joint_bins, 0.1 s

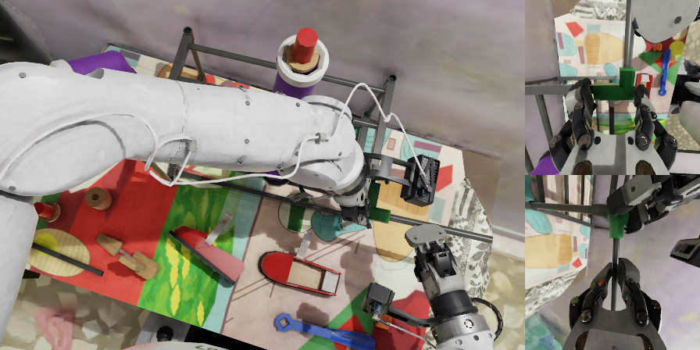R joints -137 -22 104 -133 -130 0 9, 362 -230 249, 82 46 -34, 29 19 94, 10. L joints -25 -92 37 -80 -17 -18 -25, 389 -143 233, -1 -50 -86, -100 -5 4, 70. Camera 221 -5 960, 21 7 -98, 30 -95 0

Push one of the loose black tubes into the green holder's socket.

132 130 123 127 128 128 131 0 128 128 128 128 128 128 128 61
